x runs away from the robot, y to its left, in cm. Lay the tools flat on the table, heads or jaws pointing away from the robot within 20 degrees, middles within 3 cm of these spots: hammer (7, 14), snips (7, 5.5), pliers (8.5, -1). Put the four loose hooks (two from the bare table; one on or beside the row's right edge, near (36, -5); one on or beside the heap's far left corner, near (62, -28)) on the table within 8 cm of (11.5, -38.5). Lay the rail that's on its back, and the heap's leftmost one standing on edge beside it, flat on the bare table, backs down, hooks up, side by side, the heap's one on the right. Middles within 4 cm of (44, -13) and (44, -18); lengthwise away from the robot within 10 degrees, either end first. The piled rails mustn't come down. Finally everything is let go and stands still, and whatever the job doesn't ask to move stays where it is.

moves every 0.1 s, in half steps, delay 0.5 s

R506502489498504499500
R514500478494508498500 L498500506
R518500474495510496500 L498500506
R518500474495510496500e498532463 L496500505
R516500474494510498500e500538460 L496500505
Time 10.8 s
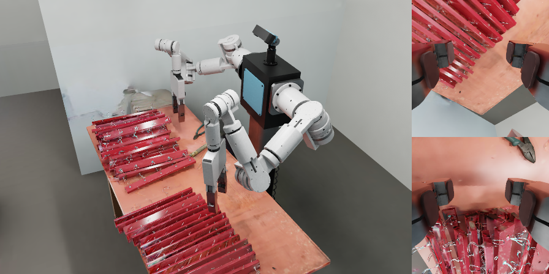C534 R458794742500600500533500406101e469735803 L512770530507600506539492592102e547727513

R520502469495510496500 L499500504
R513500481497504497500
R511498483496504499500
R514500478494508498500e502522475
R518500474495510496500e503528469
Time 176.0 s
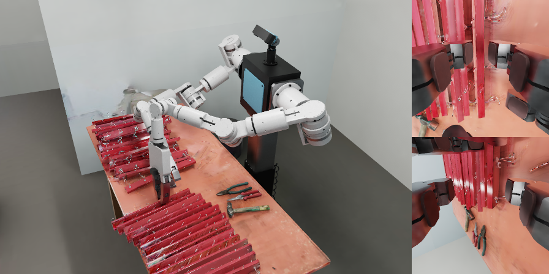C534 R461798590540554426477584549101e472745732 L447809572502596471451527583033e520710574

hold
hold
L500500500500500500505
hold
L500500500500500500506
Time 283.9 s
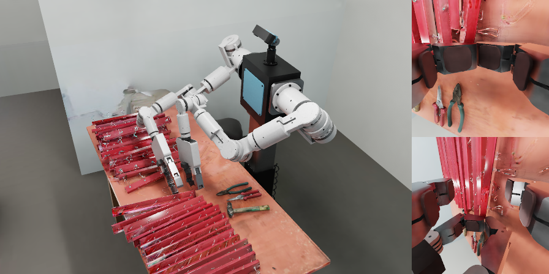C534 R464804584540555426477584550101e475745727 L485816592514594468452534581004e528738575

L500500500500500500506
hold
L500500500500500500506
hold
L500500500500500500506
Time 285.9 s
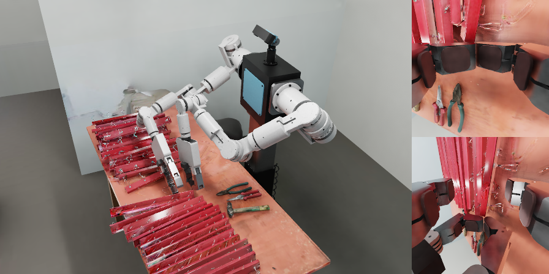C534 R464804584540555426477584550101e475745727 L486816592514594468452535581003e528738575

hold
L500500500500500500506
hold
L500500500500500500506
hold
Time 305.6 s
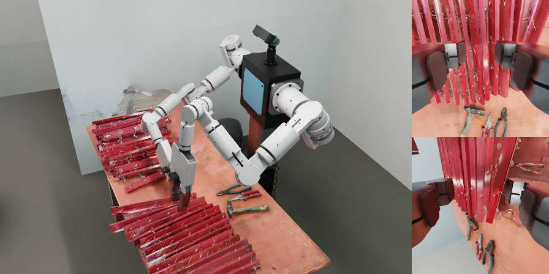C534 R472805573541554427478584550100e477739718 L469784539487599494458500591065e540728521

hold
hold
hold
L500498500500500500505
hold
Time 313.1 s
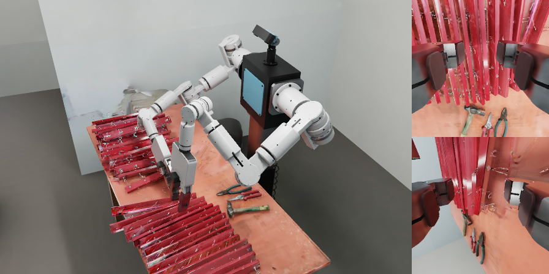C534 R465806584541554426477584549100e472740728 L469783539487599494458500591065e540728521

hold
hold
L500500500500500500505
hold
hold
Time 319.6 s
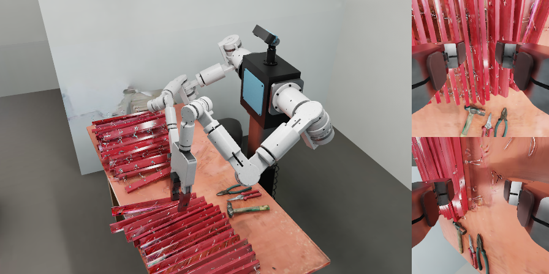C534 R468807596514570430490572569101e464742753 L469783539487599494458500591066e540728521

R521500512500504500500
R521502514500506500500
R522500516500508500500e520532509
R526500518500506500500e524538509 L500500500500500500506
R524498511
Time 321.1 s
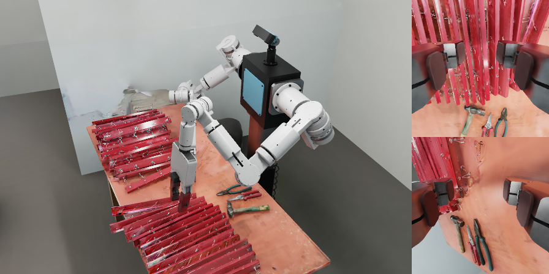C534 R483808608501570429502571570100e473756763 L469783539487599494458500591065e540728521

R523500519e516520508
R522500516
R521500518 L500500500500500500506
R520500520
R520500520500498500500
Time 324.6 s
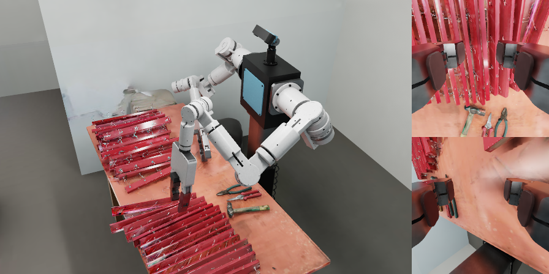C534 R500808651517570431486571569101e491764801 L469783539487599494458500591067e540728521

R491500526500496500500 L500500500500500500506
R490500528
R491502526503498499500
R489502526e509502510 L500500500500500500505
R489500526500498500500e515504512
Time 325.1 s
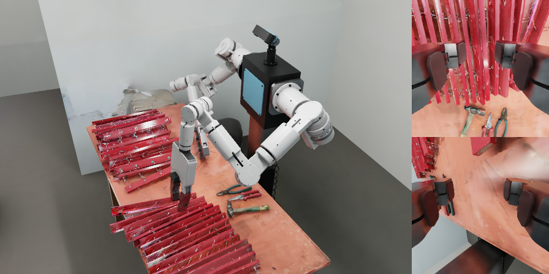C534 R497808658519570431485572568100e494764806 L469783539487599494458500591065e540728521

R491498524
R491500524500498500500
R495500515
R493500512 L500500500500500500505
R494500517
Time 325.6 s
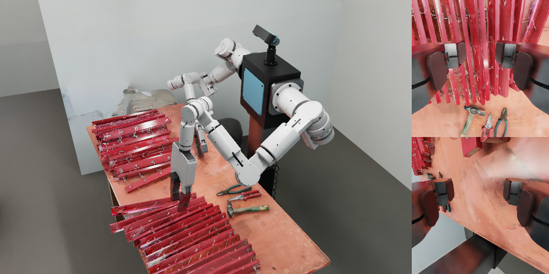C534 R495808665521570432483571568100e496763810 L469783539487599494458500591064e540728521

R493502519500498500500
R494502517 L500500500500500500506
R493500514
R495500513500498500500e508506501
R496500511e508508496 L500500500500500500505
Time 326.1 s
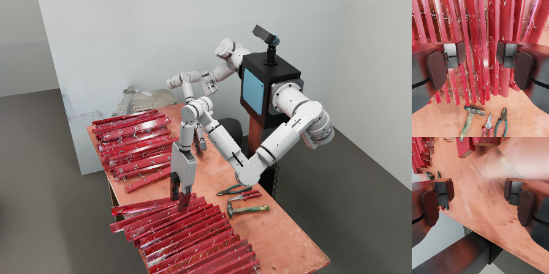C534 R493808669521570432482571568101e498762814 L469783539487599494458500591065e540728521

R495500509
R497500508
R497500509
R497500509
R497500508500498500500 L500500500500500500505
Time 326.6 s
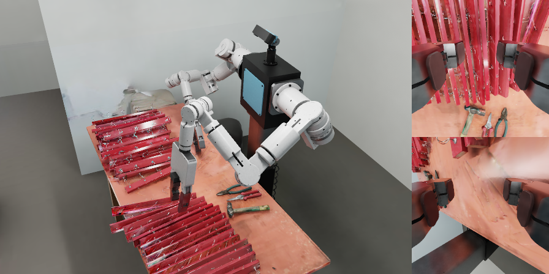C534 R491808674522571433481571568100e500761816 L469783539487599494458500591066e540728521

R498500506
R498500506
R498500506 L500500500500500500506
R498500506
R498500506
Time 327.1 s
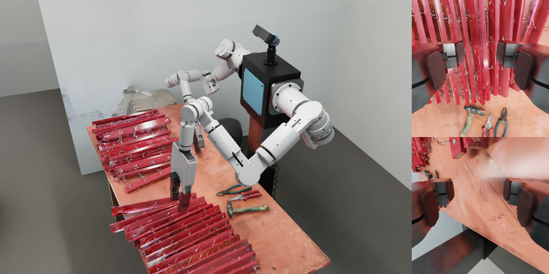C534 R491808676523570433481571568100e501762817 L469783539487599494458500591067e540728521

R498500506e504508495
R499500504e505508493
R499500504
R499500504
R499500504500498500500
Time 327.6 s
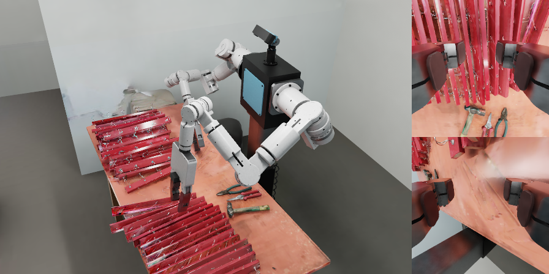C534 R490808677523570433481571568100e501761817 L469783539487599494458500591067e540728521

R499500504 L500502500500500500505
R498502506
R498500506
L500500500500500500506
hold
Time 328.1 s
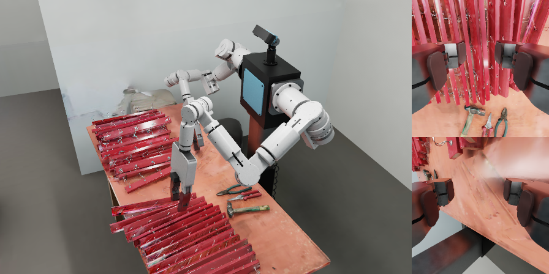C534 R490808678523570433481571568100e502762817 L469783539487599494458500591065e540728521

hold
hold
hold
hold
hold
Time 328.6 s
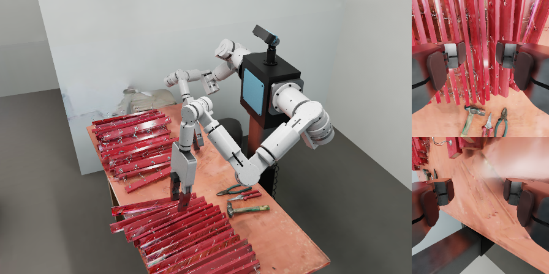C534 R489808679524570433480571567100e502762818 L469783539487599494458500591065e540728521

hold
L500500500500500500505
hold
hold
L500500500500500500506
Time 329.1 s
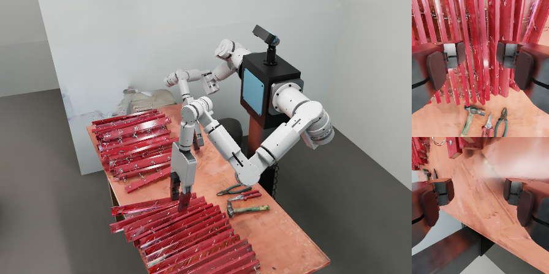C534 R489808679524570433480571567100e502762818 L469783539487599494458500591065e540728521

hold
hold
hold
hold
hold
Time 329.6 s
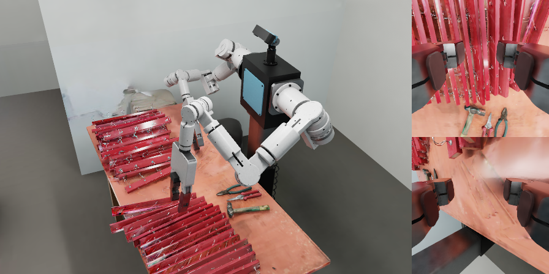C534 R489808679524570433480571567100e502762818 L469783539487599494458500591066e540728521

hold
hold
L500500500500500500506
hold
hold
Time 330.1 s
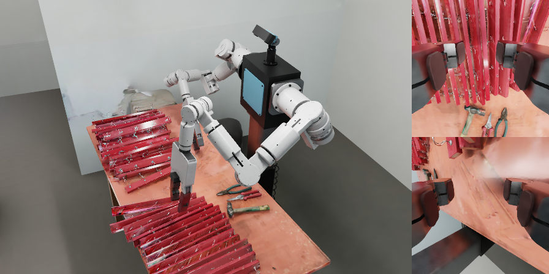C534 R489808679524570433480571567100e502762818 L469783539487599494458500591067e540728521

L500500500500500500505
hold
hold
hold
hold
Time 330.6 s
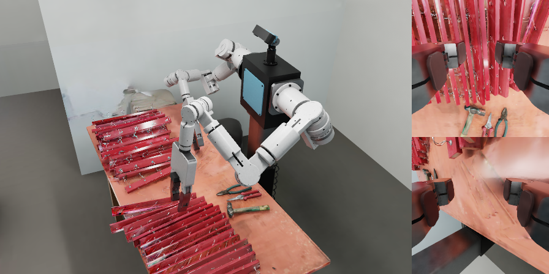C534 R489808679524570433480571567100e502762818 L469783539487599494458500591066e540728521

L500500500500500500505
hold
hold
L500500500500500500506
hold
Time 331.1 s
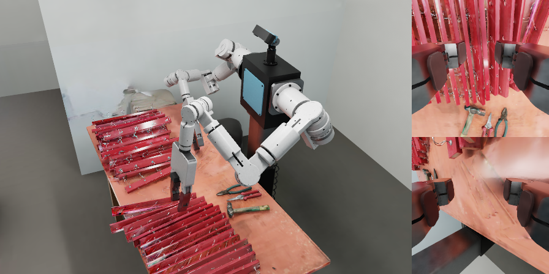C534 R489808679524570433480571567100e502762818 L469783539487599494458500591065e540728521

hold
L500498500500500500505
hold
hold
hold
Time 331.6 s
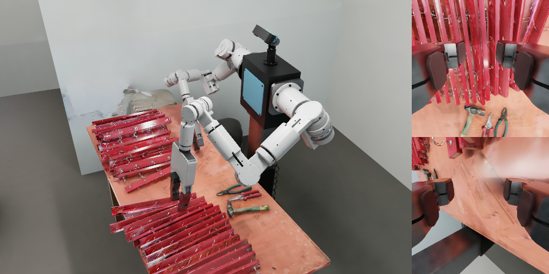C534 R489808679524570433480571567100e502762818 L469783539487599494458500591064e540728521

hold
L500500500500500500505
hold
hold
L500500500500500500506
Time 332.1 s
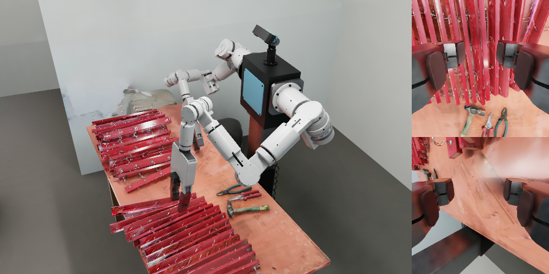C534 R489808679524570433480571567100e502762818 L469783539487599494458500591065e540728521

hold
hold
L500500500500500500506
hold
hold
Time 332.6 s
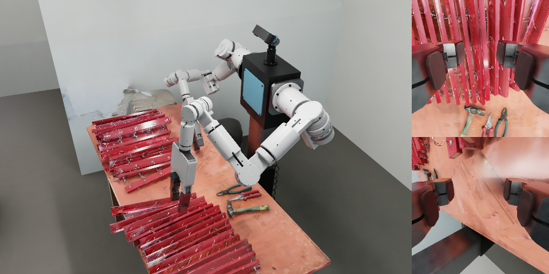C534 R489808679524570433480571567100e502762818 L469783539487599494458500591067e540728521

hold
hold
hold
hold
hold
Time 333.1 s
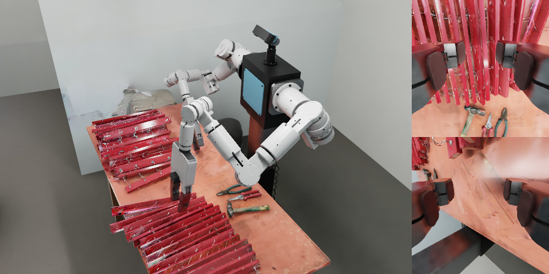C534 R489808679524570433480571567100e502762818 L469783539487599494458500591067e540728521

L500500500500500500505
hold
hold
L500500500500500500506
hold
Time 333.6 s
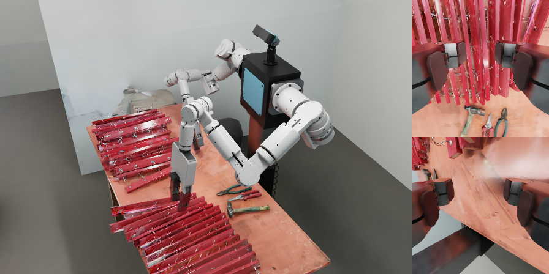C534 R489808679524570433480571567100e502762818 L469783539487599494458500591066e540728521

hold
hold
hold
hold
hold
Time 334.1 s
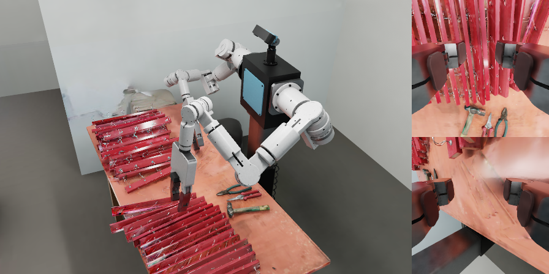C534 R489808679524570433480571567100e502762818 L469783539487599494458500591064e540728521

hold
L500500500500500500507
hold
hold
hold
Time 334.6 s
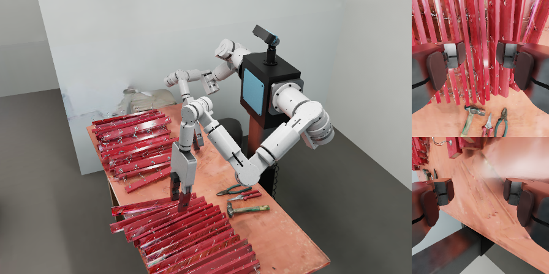C534 R489808679524570433480571567100e502762818 L469783539487599494458500591064e540728521

hold
hold
hold
hold
hold
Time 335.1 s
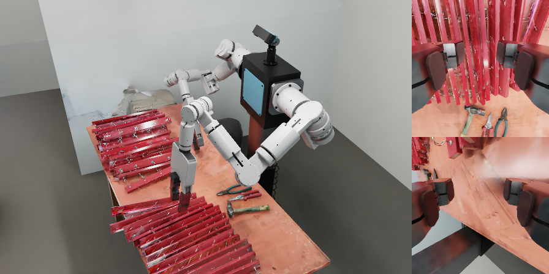C534 R489808679524570433480571567100e502762818 L469783539487599494458500591066e540728521

hold
hold
L500500500500500500506
hold
hold
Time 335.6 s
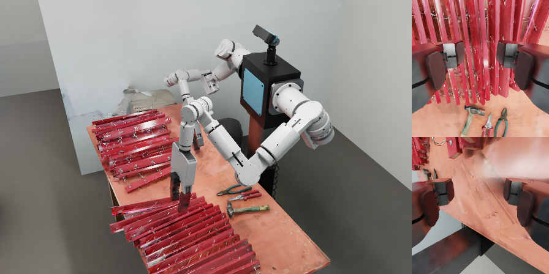C534 R489808679524570433480571567100e502762818 L469783539487599494458500591068e540728521

hold
hold
hold
hold
hold
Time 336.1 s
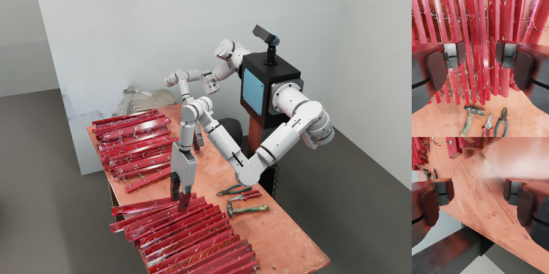C534 R489808679524570433480571567100e502762818 L469783539487599494458500591066e540728521

L500500500500500500506
hold
hold
L500500500500500500505
hold
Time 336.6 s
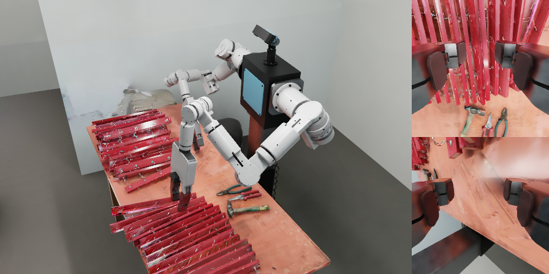C534 R489808679524570433480571567100e502762818 L469783539487599494458500591065e540728521

hold
hold
hold
hold
hold
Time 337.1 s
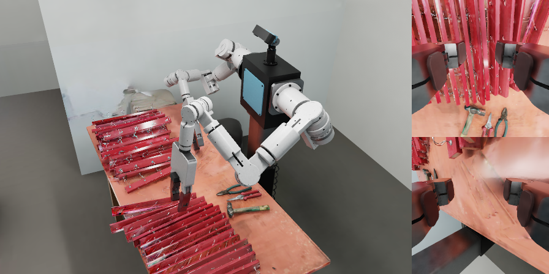C534 R489808679524570433480571567100e502762818 L469783539487599494458500591065e540728521

hold
L500500500500500500505
hold
hold
L500500500500500500506
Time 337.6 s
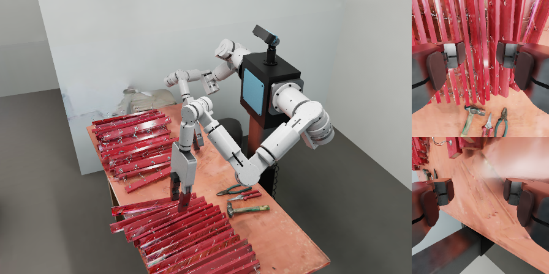C534 R489808679524570433480571567100e502762818 L469783539487599494458500591065e540728521

hold
hold
L500500500500500500505
hold
hold
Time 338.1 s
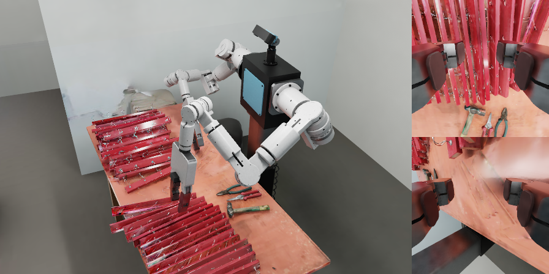C534 R489808679524570433480571567100e502762818 L469783539487599494458500591066e540728521

hold
hold
L500500500500500500505
hold
hold
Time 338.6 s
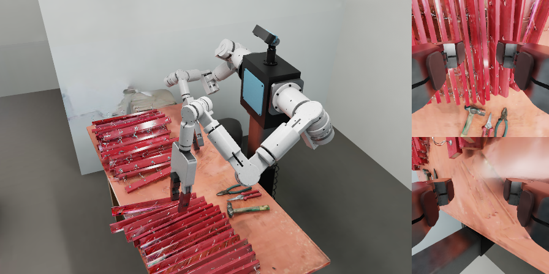C534 R489808679524570433480571567100e502762818 L469783539487599494458500591067e540728521

L500500500500500500506
hold
hold
hold
hold
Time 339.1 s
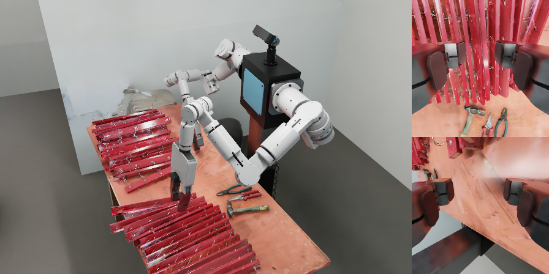C534 R489808679524570433480571567100e502762818 L469783539487599494458500591065e540728521

L500500500500500500505
hold
hold
L500500500500500500506
hold
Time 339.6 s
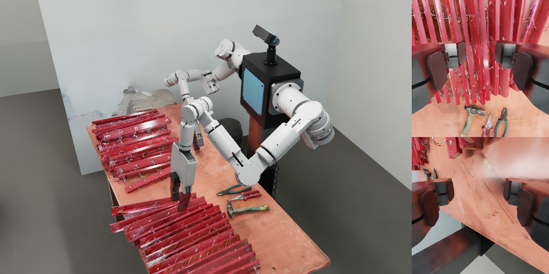C534 R489808679524570433480571567100e502762818 L469783539487599494458500591065e540728521

hold
L500500500500500500505
hold
hold
hold
